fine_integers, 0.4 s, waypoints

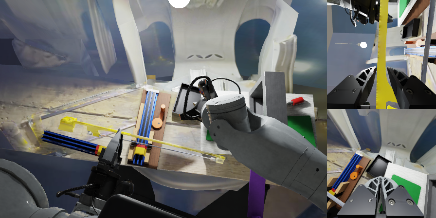R 375 20 132, 36 26 -90, 58 -81 0, 0. L 213 190 177, 100 5 -3, -3 -2 -100, 25. Camera 88 22 992, 27 10 -96, 35 -94 0
37504,1978,13193,-27889,-8919,-6529,0,21304,19046,17716,-12683,11813,-11698,2535

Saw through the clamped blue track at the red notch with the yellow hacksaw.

37513,1984,13199,-27897,-8914,-6529,0,21346,18973,16457,-12709,11802,-11717,0
